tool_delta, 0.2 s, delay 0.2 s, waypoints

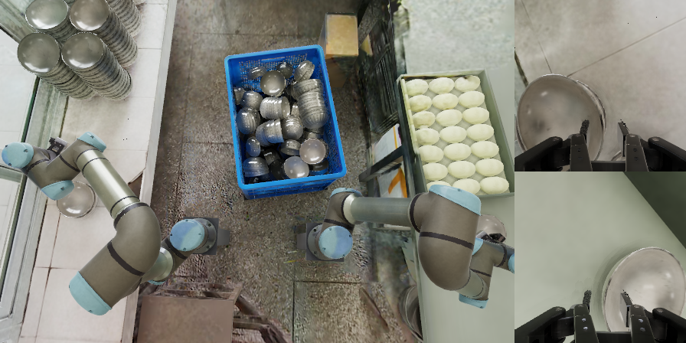R 894 1281 -7, 26 94 23, 70 -34 63, 37. L -750 1091 278, -14 98 13, 88 19 -44, 36. Camera 1343, -2 97 23, 100 2 0

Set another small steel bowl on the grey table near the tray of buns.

R500500445500501499499 L499500507500500500464
